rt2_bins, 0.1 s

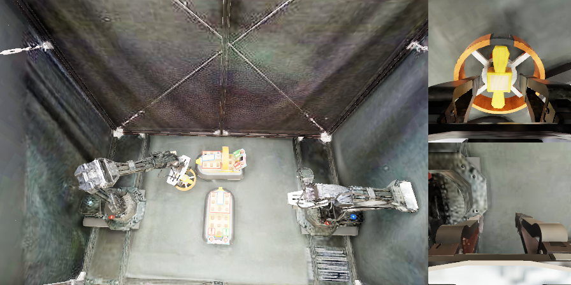R 1 -333 200, -1 1 -100, 0 100 1, 45. L 150 184 60, -4 -8 -100, 91 -43 0, 52. Camera -219 19 1228, 44 2 -90, 3 -100 0

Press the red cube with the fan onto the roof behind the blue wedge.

0 128 128 128 128 128 128 34 128 128 128 129 128 130 0
